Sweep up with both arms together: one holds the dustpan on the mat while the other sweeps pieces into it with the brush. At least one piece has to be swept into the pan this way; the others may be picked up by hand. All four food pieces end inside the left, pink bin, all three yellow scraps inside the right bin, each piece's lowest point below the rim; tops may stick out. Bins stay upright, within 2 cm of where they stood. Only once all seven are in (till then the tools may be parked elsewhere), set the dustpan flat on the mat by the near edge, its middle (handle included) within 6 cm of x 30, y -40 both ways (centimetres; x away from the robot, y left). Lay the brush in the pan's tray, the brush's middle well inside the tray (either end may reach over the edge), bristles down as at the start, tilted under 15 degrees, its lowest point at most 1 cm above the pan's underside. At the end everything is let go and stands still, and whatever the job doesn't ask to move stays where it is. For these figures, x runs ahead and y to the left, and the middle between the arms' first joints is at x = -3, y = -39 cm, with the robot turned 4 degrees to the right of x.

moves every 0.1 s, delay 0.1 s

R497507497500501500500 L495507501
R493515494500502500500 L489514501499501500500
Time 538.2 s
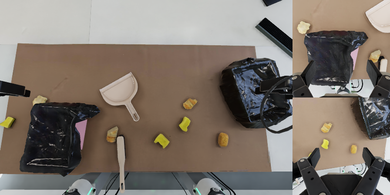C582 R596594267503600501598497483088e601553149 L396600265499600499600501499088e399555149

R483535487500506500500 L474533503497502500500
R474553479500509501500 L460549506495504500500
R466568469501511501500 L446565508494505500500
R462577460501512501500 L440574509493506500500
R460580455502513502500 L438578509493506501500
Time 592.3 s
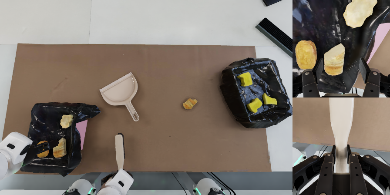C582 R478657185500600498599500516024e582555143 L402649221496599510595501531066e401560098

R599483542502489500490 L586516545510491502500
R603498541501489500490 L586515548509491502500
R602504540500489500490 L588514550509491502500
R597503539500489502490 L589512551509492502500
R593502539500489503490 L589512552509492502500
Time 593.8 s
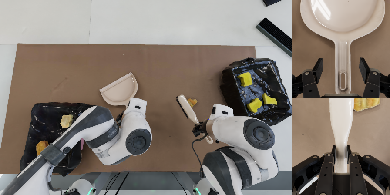C582 R579662242502600498584499554024e601551137 L480665259482594529585500553066e412559161

R579505554499487501490 L499493505505500503500
R573506552499487501490 L499493504505500503500
R566507549499488500490 L498494504505500503500
R544512536500491500490 L498495503504500503500
R524517523500493501490 L497496502503500502500
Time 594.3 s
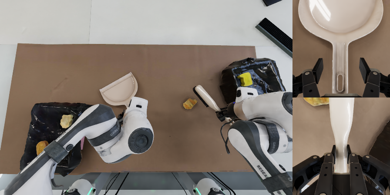C582 R604666258503600497578499563024e602553148 L480664260481593531585500553066e413560162

R508511512500495501490 L497497502
R500503505500496501490 L496498501
R499494502501497502490 L497498501
R499490501502497502490 L498499500
R499489501502497502490
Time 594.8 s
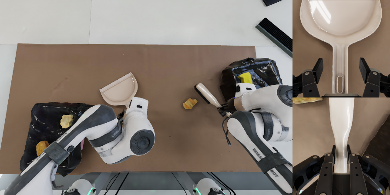C582 R607672261503600496576500564024e602554155 L479664261480592533585500553066e413560162

R499490500501497502490 L500501498
R499491499 L500501498
R499492497 L499501498
R498494495 L499501498
R497495494 L499501499
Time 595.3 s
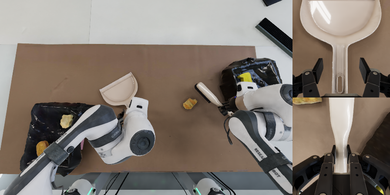C582 R607670262503600498574499567024e603554155 L479663261480592533585500553066e413560161

R496497494
R497499495
R498501496
R499503497
R500503498
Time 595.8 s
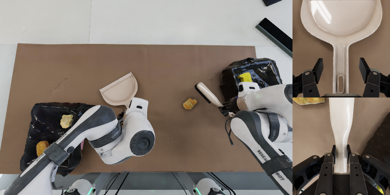C582 R606669261502600497575501566024e603554154 L479664260479592533585500553066e413560161

R500502498
hold
hold
hold
hold
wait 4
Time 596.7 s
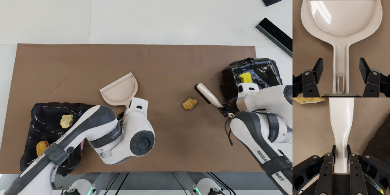C582 R606669260502600497575501566024e603554154 L479664261479592533585500553066e413560161

L501509499
L501517499
L501526499
L502532500
L504534501
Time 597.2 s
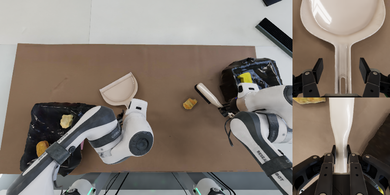C582 R606669260502600497575501566024e603554154 L478669260479592534586501552066e413560163

L507534502
L508527503
L508521503
L508513503
L508508503
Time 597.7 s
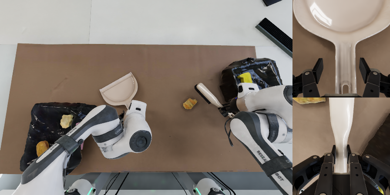C582 R606669260502600497575501566024e603554154 L478676259479592533586501552066e413562166

L507506503
L507505504
L507505504501499499460
L507505503500499499460
L506504503500499500460
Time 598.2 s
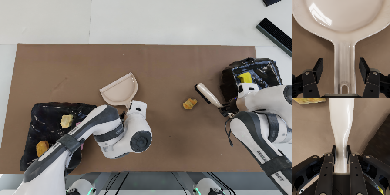C582 R606669260502600497575501566024e603554154 L479677259480592533585500552042e413562167

L504502503500500500460
L502501503500500500465
L500500502499500500465
L499491501499500500465
L499482500
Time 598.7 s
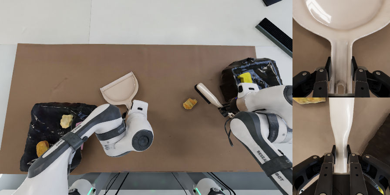C582 R606669260502600497575501566024e603554154 L480677260480592533585499553036e414562167

L504465488499506501490
L508450474498511501490
L517453450497523501490
L521460432497533501490
L521473424497539502490
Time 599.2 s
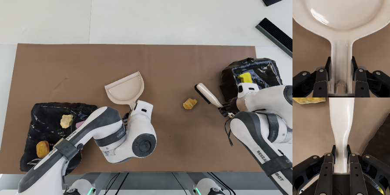C582 R606669260502600497575501566024e603554154 L489666254489594533593498536036e414560160

L517484424498542502490
L515490435498543502490
L517492445499543502490
L521492457499543502490
L525492466498543501490
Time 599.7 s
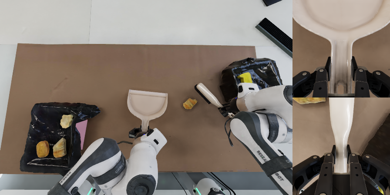C582 R606669260502600497575501566024e603554154 L502662231506595530598499482036e414555143

L531492477498543501490
L535492485498544501490
L538494492498539501490
L541498497496535501490
L532510499496524500490
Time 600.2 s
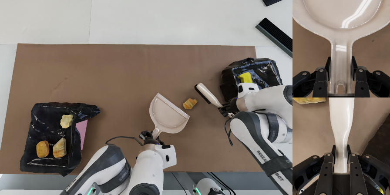C582 R606669260502600497575501566024e603554154 L516660225518596522574502433036e415556145

L521519500495516500490
L510517499496509500490
L504510500499506501490
L502501501501504500490
L501495501502503500490
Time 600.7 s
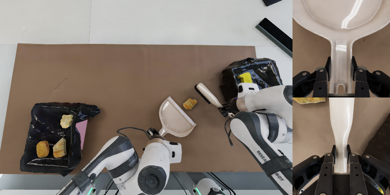C582 R606669260502600497575501566024e603554154 L520666225519597516568499427036e417558153

L500494501502503500490
L499494501502502500490
L498495501
L497496500
L496497500
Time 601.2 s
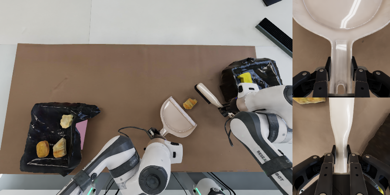C582 R606669260502600497575501566024e603554154 L521665225519597516567499426036e417558153

L497497500
L497498499
L497499498
L497501498
L497502498
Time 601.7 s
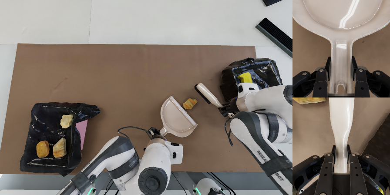C582 R606669260502600497575501566024e603554154 L521664226519597517567500425036e417558152

L498502498
L499502499
hold
hold
hold
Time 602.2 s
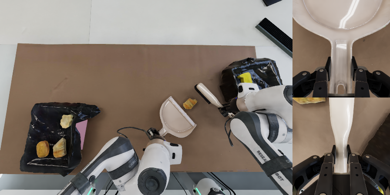C582 R606669260502600497575501566024e603554154 L520664225519597517567500426036e417557152

hold
R500508501 L501504499499500500490
R499515502501500499490 L500508499498500501490
R499523502 L500513499
R499530502 L501516499497500502490
R499529501 L503518500497500502490
R498526502 L505518501497500502490
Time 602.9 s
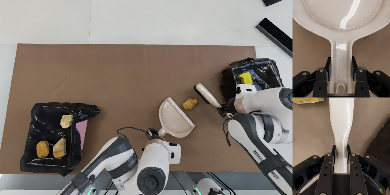C582 R606674260502600499575500567024e602554155 L519667225518597516567500425036e417558152

R491520496 L506516501497500502490
R483514490 L506514502497500502490
R474510482 L507510503497499502490
R468506476 L507507503497499502490
R465502471 L507506503496499503490
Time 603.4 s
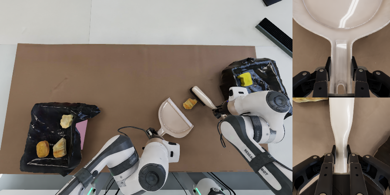C582 R601680257502600497574501567024e602554155 L518670224517597515566501425036e418558154

R465498467 L507506503496499503490
R466496465 L507506502496499504490
R468495464 L506507502496499503490
R469494465 L505506501496499503490
R469492466 L503504501496499502490
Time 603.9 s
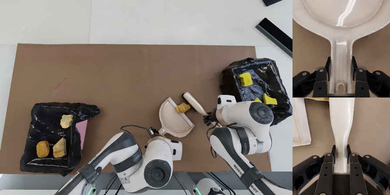C582 R588680247502600497574501567024e600553149 L520671225513598512566500425036e419560158

R469490466 L501502500497499502490
R469488467 L500499500498500502490
R472490469 L499497499
R475491471 L498496498499500502490
R484494479 L498496498499500502490
